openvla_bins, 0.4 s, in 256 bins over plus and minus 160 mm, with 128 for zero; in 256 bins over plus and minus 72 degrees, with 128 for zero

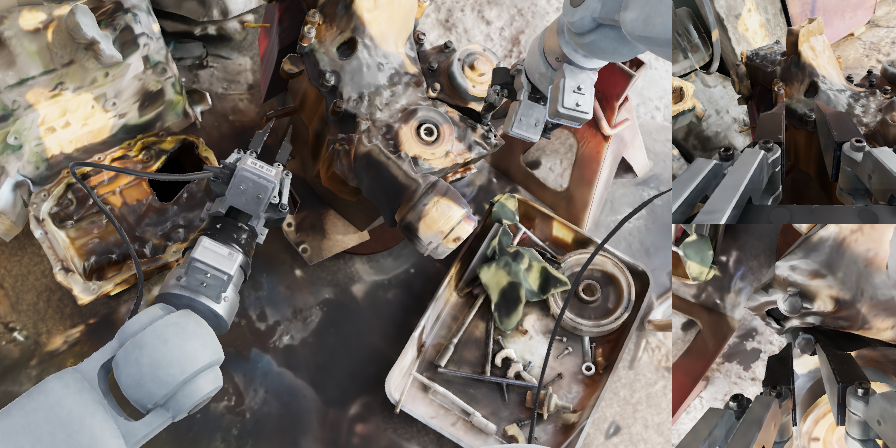R 218 -157 1018, -24 19 95, -95 -23 -19, 17. L -64 -106 810, 29 -79 54, 90 41 11, 20. Camera 1195, 0 -40 -92

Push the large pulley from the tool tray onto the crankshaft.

133 123 107 128 128 128 42 128 128 128 128 128 128 49
